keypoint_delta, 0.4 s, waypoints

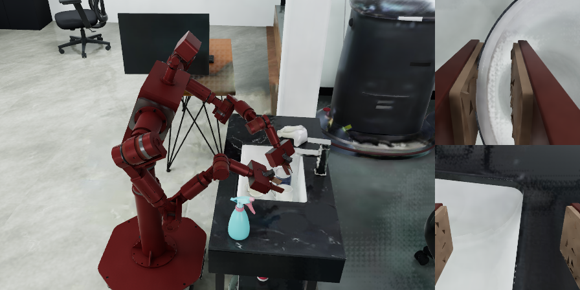R 257 1116 1331, 87 49 3, 4 -2 -100, 48. L 347 1250 1597, 43 85 -29, -72 13 -68, 9. Base. Camera 1193, 0 56 83, 100 0 0

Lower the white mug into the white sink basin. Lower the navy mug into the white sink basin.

R500500500500500504500500496 L499511500506500506493502494 B500500500
